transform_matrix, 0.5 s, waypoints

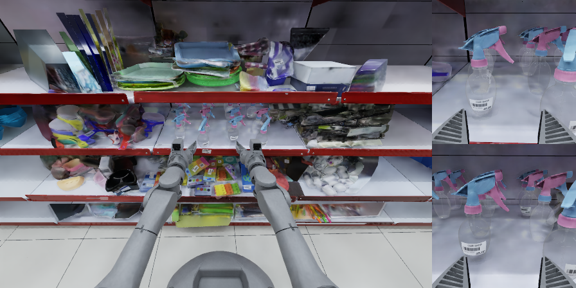R 691 -135 61, 96 1 -27, 1 -100 0, 92. L 687 185 63, 96 2 -26, 2 -100 -1, 93. Camera 57 27 611, 75 0 -66, 0 -100 0
right matrix: 0.268 0.011 0.963 0.691 0.003 -1.000 0.011 -0.135 0.963 0.000 -0.268 0.061; gripper: 0.092
left matrix: 0.265 0.019 0.964 0.687 -0.004 -1.000 0.021 0.185 0.964 -0.009 -0.265 0.063; gripper: 0.093

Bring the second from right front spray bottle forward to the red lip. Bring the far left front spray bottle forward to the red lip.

right matrix: 0.260 0.019 0.965 0.701 0.009 -1.000 0.017 -0.107 0.965 0.005 -0.261 0.065; gripper: 0.094
left matrix: 0.260 0.013 0.966 0.700 0.000 -1.000 0.013 0.207 0.966 -0.003 -0.260 0.064; gripper: 0.094
